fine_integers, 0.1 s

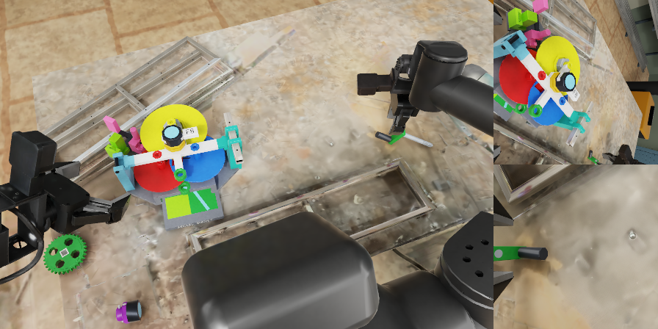R 435 -539 96, -2 -6 -100, 89 -45 1, 48. L 376 161 327, 50 -65 -58, -80 -61 0, 106. Camera 12 44 877, 48 -18 -86, -35 -94 0
43471,-53877,9563,26405,16154,-735,4801,37575,16053,32671,22197,-11025,11544,10641

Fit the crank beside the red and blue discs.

43284,-54832,8954,26317,16117,-1065,4890,37546,16044,32664,22195,-11031,11544,10660
